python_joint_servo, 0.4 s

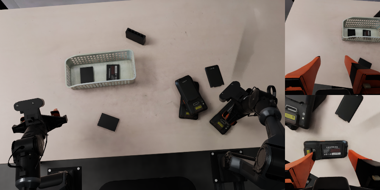R joints -19 82 -29 8 37 -66, 202 -349 61, 13 2 -99, 62 -78 7, 92. L joints 4 51 -29 -1 39 3, 222 319 167, 57 6 -82, 9 -100 -1, 67. Camera 2 17 1105, 26 -3 -96, -10 -99 0
right.servo_j([-0.334, 1.436, -0.510, 0.135, 0.638, -1.150])
right.gripper.move(0.092)
left.servo_j([0.075, 0.897, -0.498, -0.026, 0.683, 0.053])
left.gripper.move(0.067)

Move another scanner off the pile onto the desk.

right.servo_j([-0.058, 1.539, -0.714, 0.096, 0.779, -0.698])
left.gripper.move(0.068)
